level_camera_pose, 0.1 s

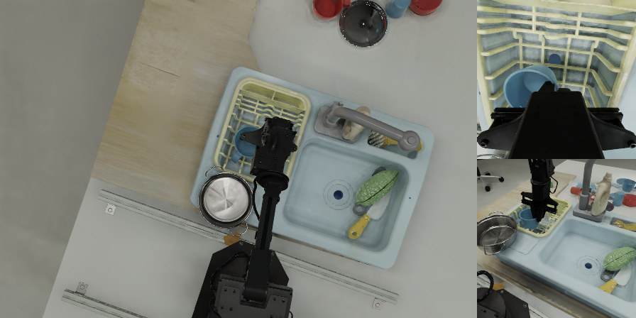R 59 1115 83, -10 99 0, 97 10 -22, 6. Camera 1206, 1 100 5, 100 -1 0
R515779271490599500597510478006

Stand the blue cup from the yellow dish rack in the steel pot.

R515767271491600503597509478000
